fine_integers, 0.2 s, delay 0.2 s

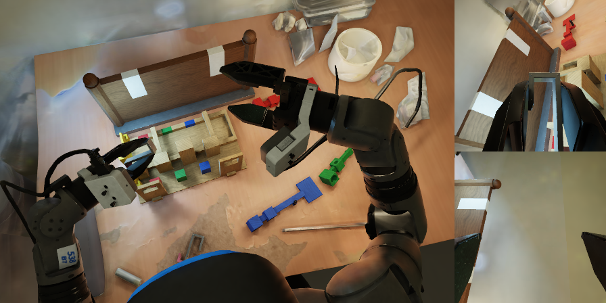R 294 -112 296, 67 73 -14, 12 8 99, 82. L 322 30 167, 37 -90 -23, -73 -13 -67, 23. Camera 90 -14 687, 32 -14 -94, -40 -92 0
29386,-11174,29584,7925,19217,16981,8179,32177,3035,16710,12956,-18797,17581,2332

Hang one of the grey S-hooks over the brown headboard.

28379,-7008,27580,3746,21070,15227,8180,28423,2033,15195,8533,-20865,17293,0
